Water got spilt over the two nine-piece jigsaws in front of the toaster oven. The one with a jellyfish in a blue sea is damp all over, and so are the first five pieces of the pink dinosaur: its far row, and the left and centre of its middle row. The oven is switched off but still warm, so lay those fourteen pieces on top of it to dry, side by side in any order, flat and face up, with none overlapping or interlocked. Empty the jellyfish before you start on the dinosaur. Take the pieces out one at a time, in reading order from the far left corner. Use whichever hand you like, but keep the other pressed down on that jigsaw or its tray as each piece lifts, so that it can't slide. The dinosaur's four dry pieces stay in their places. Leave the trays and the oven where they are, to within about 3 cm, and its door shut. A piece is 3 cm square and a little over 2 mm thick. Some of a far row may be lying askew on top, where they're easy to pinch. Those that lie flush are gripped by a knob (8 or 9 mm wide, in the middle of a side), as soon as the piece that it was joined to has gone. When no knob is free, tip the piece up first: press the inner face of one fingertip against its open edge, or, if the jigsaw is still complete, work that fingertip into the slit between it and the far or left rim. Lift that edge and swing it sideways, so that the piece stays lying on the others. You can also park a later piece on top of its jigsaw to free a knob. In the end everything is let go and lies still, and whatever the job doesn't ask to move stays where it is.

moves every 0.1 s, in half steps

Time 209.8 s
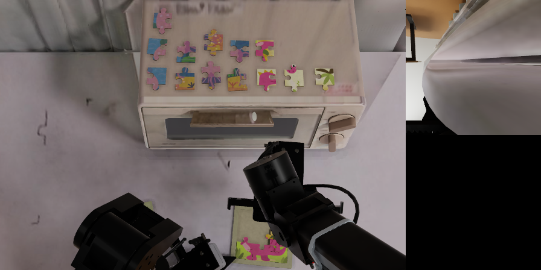C566 R537751336506588547401501510020 L518771317582537543454500589000

R505562476504506502500 L494512498496498504500
R505556480504504502500 L494512498496498504500
R505548482 L494512498496498504500
R505538486504504500500 L494512498496498504500
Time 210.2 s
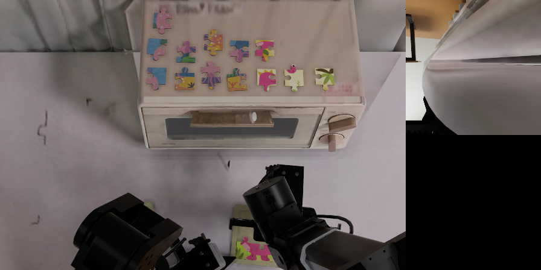C566 R538762332506588547401501511020 L518771317582537543454500589000

R502520492 L494512496496498504500
R504518496 L494512498496498504500
R504520500 L494512498494498504500
R504522498 L494512498494498506500
